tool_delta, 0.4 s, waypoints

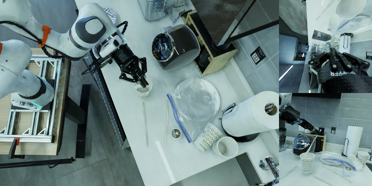R 15 809 291, 59 45 -67, 71 10 69, 10. Camera 1071, 0 95 30, 100 0 0

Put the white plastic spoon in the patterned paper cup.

R505533484503483514491
